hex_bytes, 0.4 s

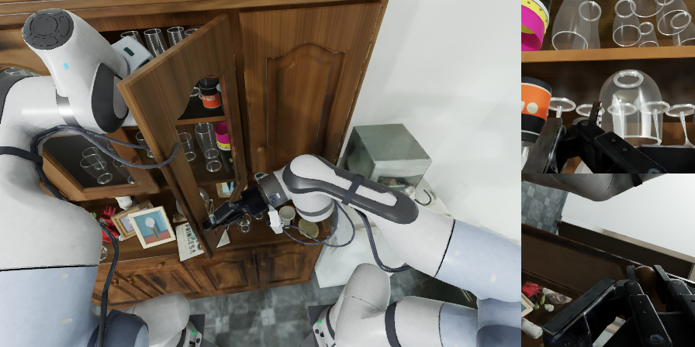R -155 547 299, -89 25 -39, -11 -93 -35, 22. L -328 353 589, -8 75 65, -99 -2 -10, 88. Camera 1069, -2 75 66, 100 3 0

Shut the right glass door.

8038007FC800800800FFF98E8EF6BA7FA8047FD00A
